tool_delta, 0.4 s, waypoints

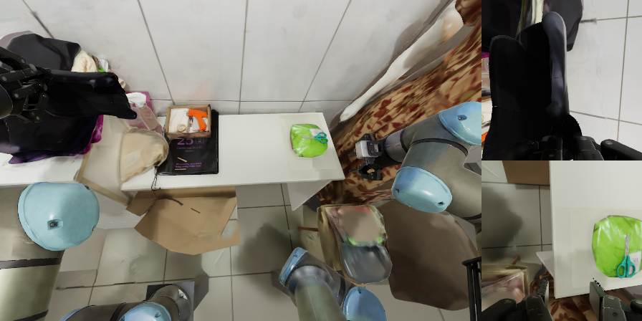R 392 535 280, -2 96 26, -2 -26 96, 46. L -377 260 317, -6 44 90, -5 -90 44, 10. Camera 798, 3 89 46, 100 -3 0

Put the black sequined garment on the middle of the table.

R500500500500500500499 L475499471504500503490
